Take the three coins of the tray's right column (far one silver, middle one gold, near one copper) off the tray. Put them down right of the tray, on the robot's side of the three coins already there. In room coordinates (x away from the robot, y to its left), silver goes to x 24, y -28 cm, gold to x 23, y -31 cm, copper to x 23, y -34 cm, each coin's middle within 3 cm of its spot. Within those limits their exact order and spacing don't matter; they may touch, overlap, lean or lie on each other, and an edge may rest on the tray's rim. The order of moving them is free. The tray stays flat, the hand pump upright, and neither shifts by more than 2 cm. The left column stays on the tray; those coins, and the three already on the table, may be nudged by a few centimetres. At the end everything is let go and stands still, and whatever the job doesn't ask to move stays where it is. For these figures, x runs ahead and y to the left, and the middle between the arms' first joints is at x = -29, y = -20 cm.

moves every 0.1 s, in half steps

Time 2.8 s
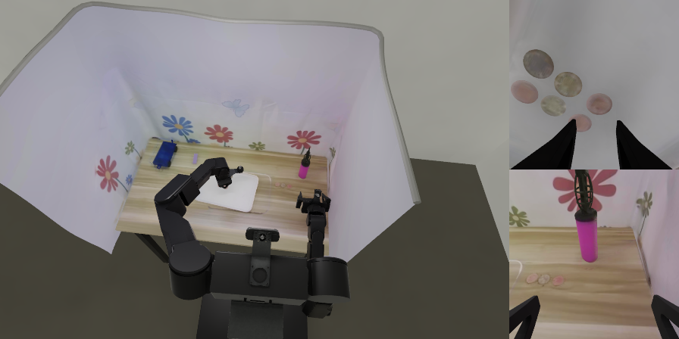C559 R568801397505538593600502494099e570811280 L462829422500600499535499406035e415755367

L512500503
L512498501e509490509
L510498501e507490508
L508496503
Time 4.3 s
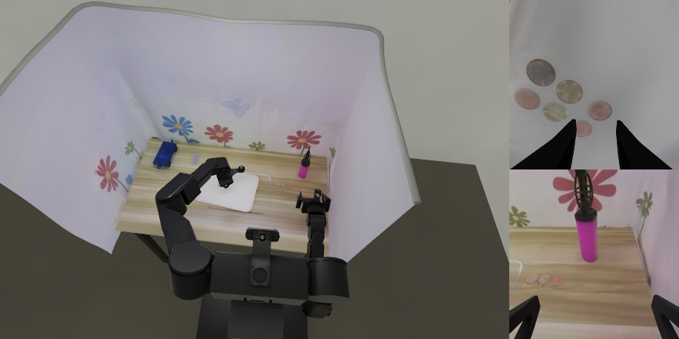C559 R568801397505538593600502494099e570811280 L464829423501600500535500406035e416754368

L502524496
L502524494
L499524492
L499524492
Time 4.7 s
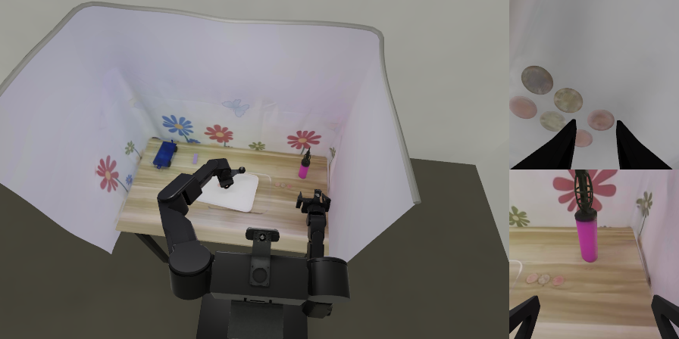C559 R568801397505538593600502494099e570811280 L465832423500600501535500406035e417755368

L500518494
L499514492
L500512494e502494504
L500512494e502494504
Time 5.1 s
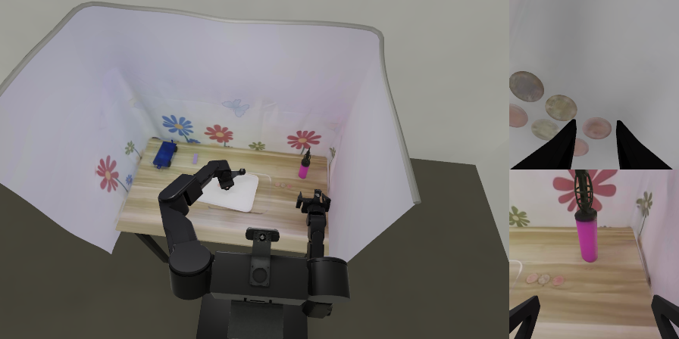C559 R568801397505538593600502494099e570811280 L465834422501600500534500406035e418755368

L494508496
L500500500
L500500500
hold
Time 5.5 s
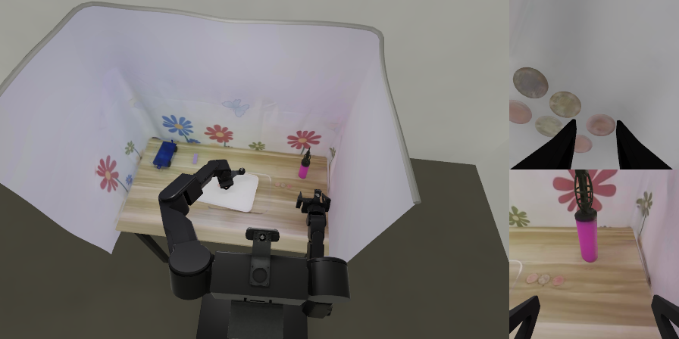C559 R568801397505538593600502494099e570811280 L464834423499600500534500406035e418755369

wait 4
L502502500
hold
L500504500
hold
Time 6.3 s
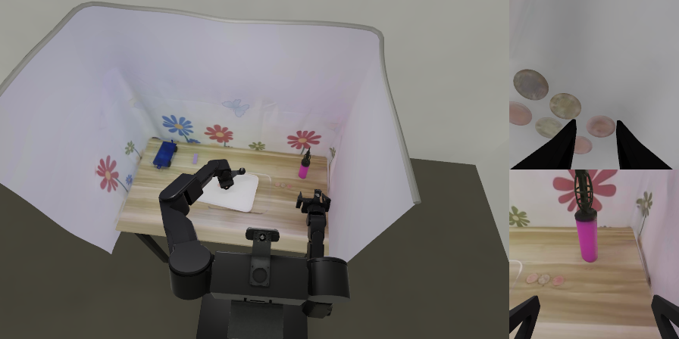C559 R568801397505538593600502494099e570811280 L464834423500600500534500406035e419755369

hold
hold
hold
L500492498
L500482498502500500500
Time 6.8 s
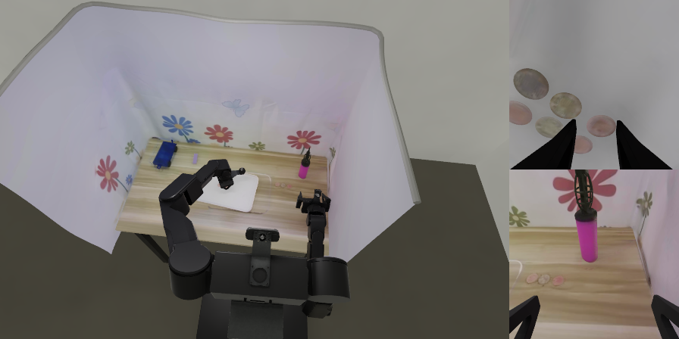C559 R568801397505538593600502494099e570811280 L464834423499600500535500406035e419755369

L496482496
L493484492
L483496493
L484508497
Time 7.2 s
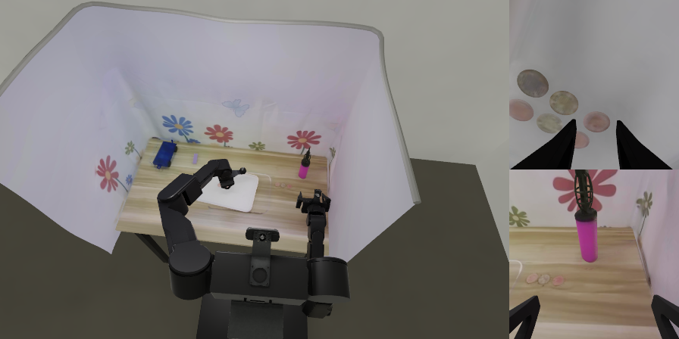C559 R568801397505538593600502494099e570811280 L466832422501600501534500406035e417755368

L492516497
L496516496
L490514497
L494512496
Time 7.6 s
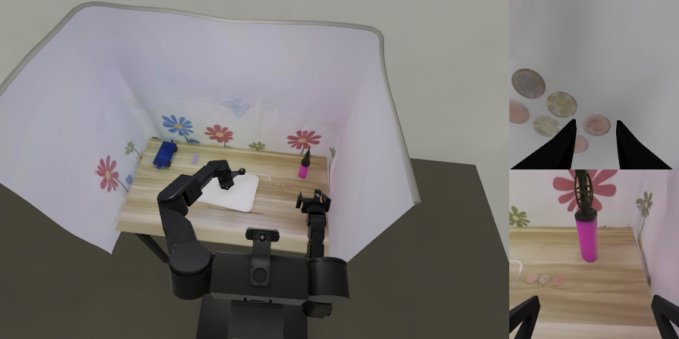C559 R568801397505538593600502494099e570811280 L465833422501600501534500406035e417756368

L496510496e502492504
L496508498e502492504
L494508496
L492506499
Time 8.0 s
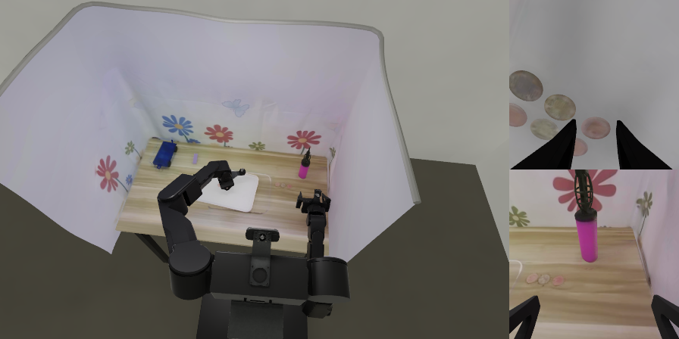C559 R568801397505538593600502494099e570811280 L465834422501600501534501406035e418755368

L492506499
L492506499
L492506499
L492506499
L494506498
L494506498
L494506498
L494506498
L494506498
L494506498
L494506496
L494506496
L494506496
L494506496
L494508496
L494508498
L494510496
L494510496
L494510496
L496510496
L496510494
L496510494
L496510494
L496510494
L496510494
L496510494
L496510494
L496510494
L496510494
L496510494
L496506494498500502484
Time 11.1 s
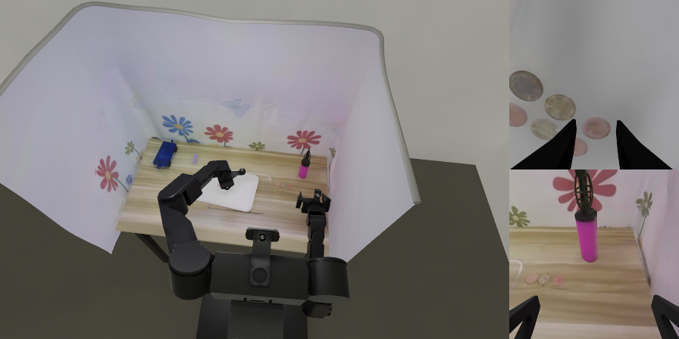C559 R568801397505538593600502494099e570811280 L465834422501600501534501406032e418755369

L496504494498500502484
L496504494498500500491
L496504494498500500495
L496494494498500500495
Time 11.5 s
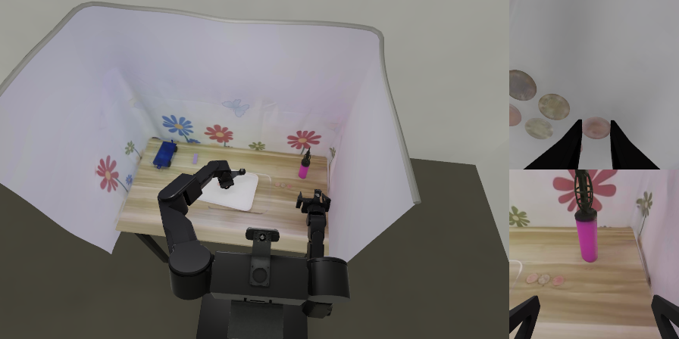C559 R568801397505538593600502494099e570811280 L465834422501600501534501406025e418755369

L496484496498500500495
L508466495500500498505
L514450499
L514454503504504496500
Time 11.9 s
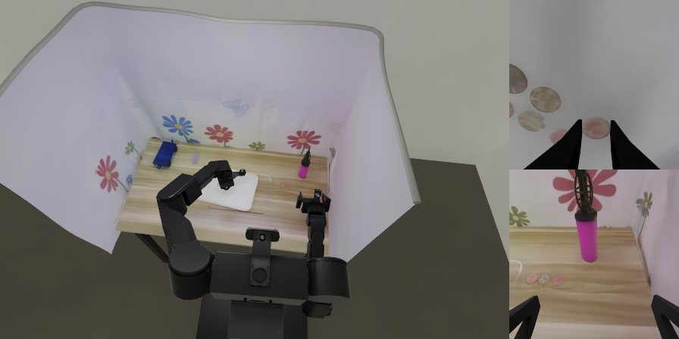C559 R568801397505538593600502494099e570811280 L465832420498600498535499406025e417754368

L511466509504502496500
L507474512504500496500
L507478510504500494500
L507478510504500494500
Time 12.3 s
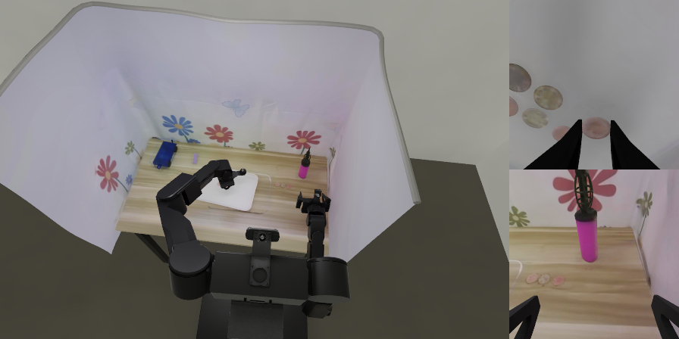C559 R568801397505538593600502494099e570811280 L465831420498600499534499406025e417754369

L507478510
L505482508
L502488504
L500494500
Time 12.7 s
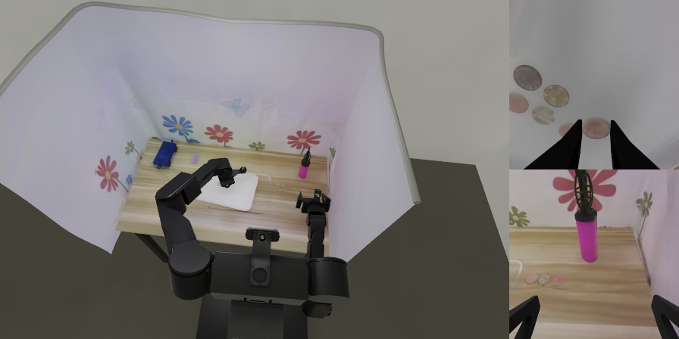C559 R568801397505538593600502494099e570811280 L466828421500600500534500406025e416753369

hold
hold
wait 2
L514492499
L528484498
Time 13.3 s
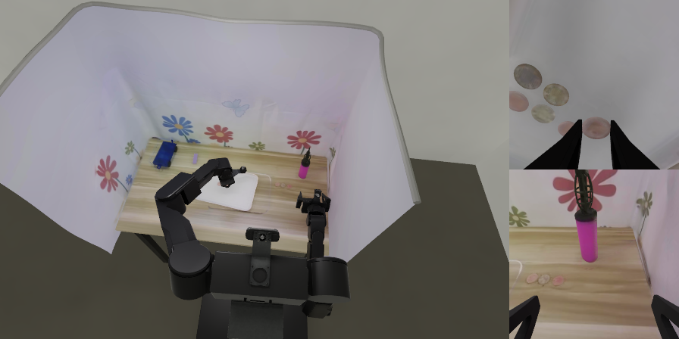C559 R568801397505538593600502494099e570811280 L466827421500600500535500406025e416753369

L562478498502502498500
L588476496504502494500
L634480488503506488500
L657484483503506486500e578504528
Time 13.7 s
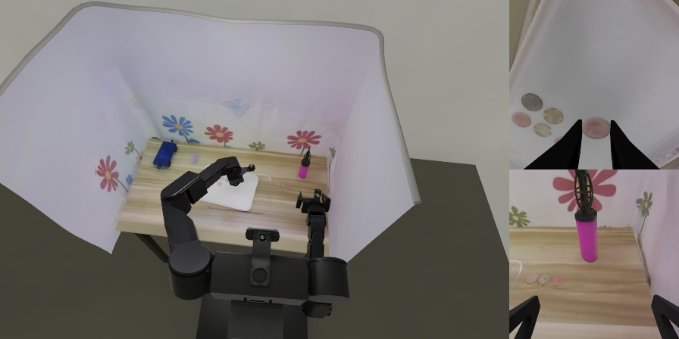C559 R568801397505538593600502494099e570811280 L481824421504600502538500407025e422754371

L661492480505506484500e586506526
L651496483507508487500
L645506482505504488500
L647514479505502486500
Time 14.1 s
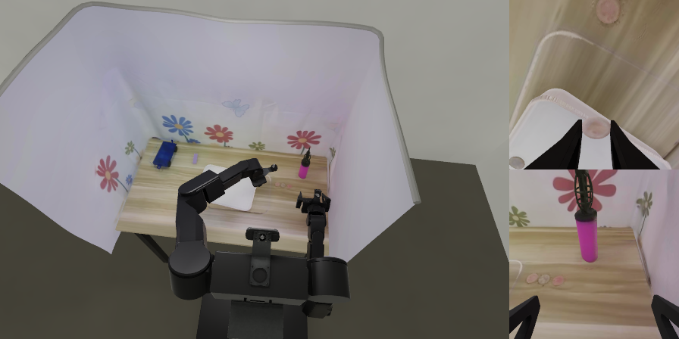C559 R568801397505538593600502494099e570811280 L511821419516598507536501407025e438755375

L641524480503500486500
L635534478501500488500
L617538484502500494500
L601538485500500496500
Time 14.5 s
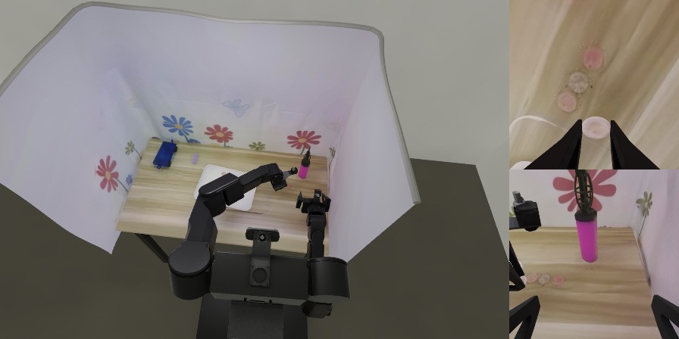C559 R568801397505538593600502494099e570811280 L537823417526596510535500406025e457758375

L571542489
L547546491498498502500
L524546492
L511544491
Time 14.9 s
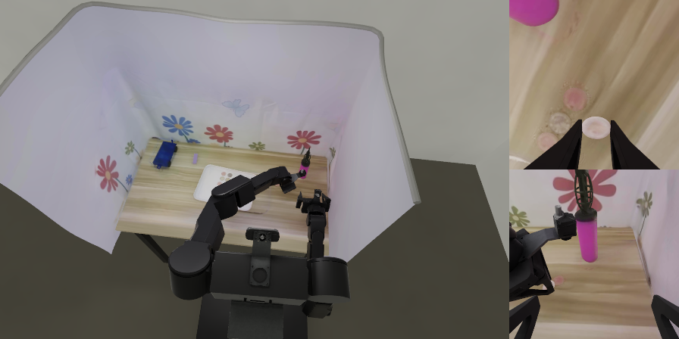C559 R568801397505538593600502494099e570811280 L546828417528595511536500407025e468759374

L503534492
L503526492
L505518490
L507516489
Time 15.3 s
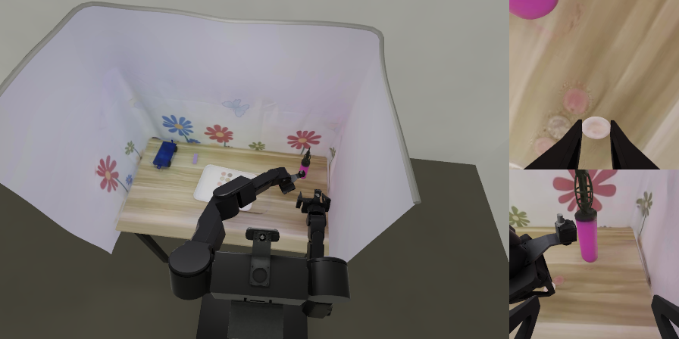C559 R568801397505538593600502494099e570811280 L545831417527596511537500407025e469759373

L507514487
L507512487
L507512487
L507512487
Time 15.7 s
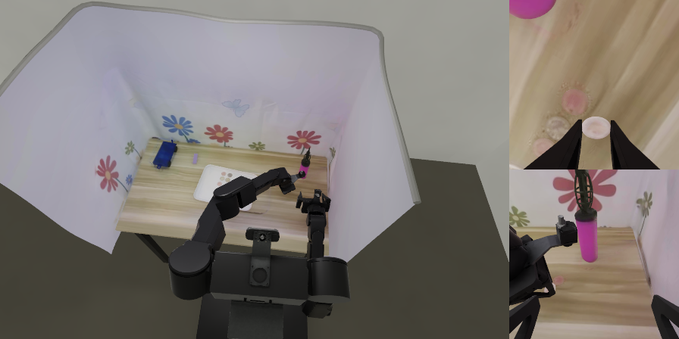C559 R568801397505538593600502494099e570811280 L545832417527596511537500407025e470759373

L507510489
L504506496
hold
hold
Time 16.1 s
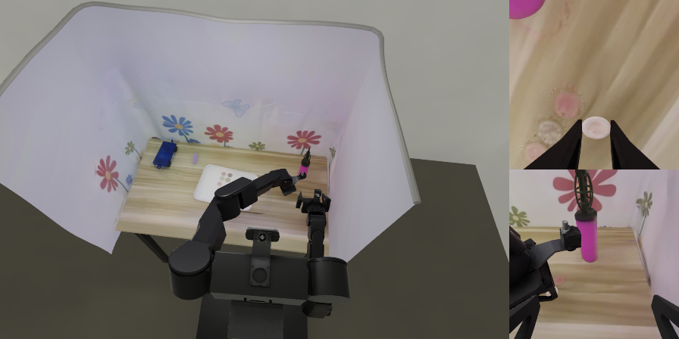C559 R568801397505538593600502494099e570811280 L546833416526596510536500407025e471760373

hold
hold
L500498500502500500514
L500498500500500500508
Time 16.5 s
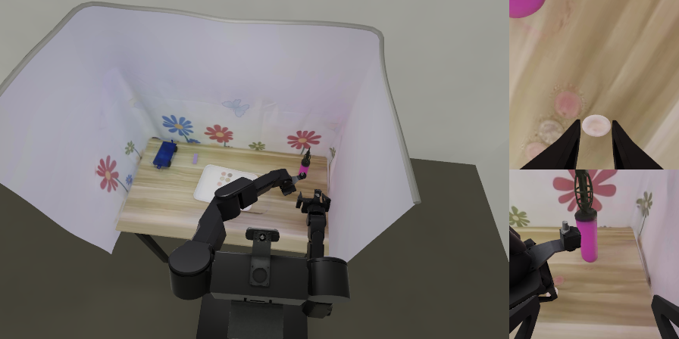C559 R568801397505538593600502494099e570811280 L546833416526596510536500407031e471760373

L498488498
L496478500
L480466505500496498500
L455462517500492498500
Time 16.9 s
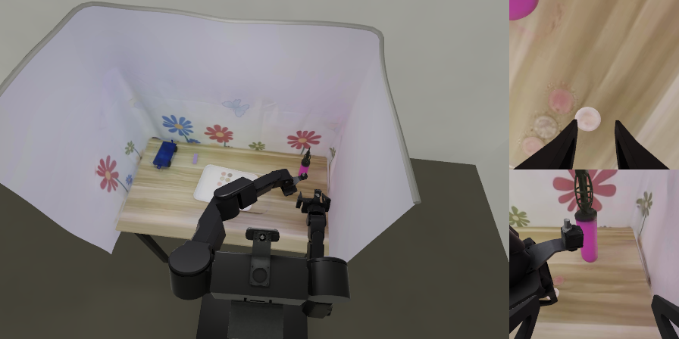C559 R568801397505538593600502494099e570811280 L545830414525596509536499407033e468760373

L418464534498484500500
L399466541496476504500
L391464542496468504500
L387464542494462504500
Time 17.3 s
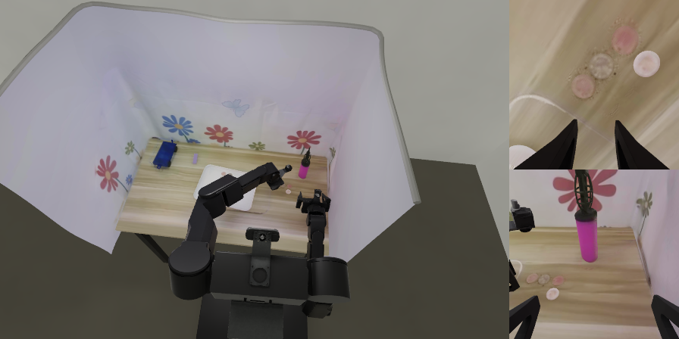C559 R568801397505538593600502494099e570811280 L525826421518598509554498416033e453760374

L384470538492458505500
L382478539492454507500
L386480538490452505500
L386486536490452505500
